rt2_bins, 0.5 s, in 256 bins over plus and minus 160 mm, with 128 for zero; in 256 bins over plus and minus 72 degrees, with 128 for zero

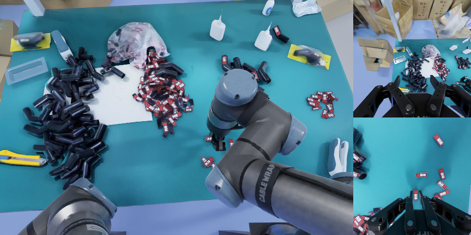R 326 -133 21, 0 0 -100, -100 -3 0, 23. L 379 362 412, 47 -2 -88, 2 -100 3, 88. Camera 78 -6 752, 39 -1 -92, -1 -100 1

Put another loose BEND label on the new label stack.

0 85 95 138 128 128 151 189 128 128 128 128 128 128 0
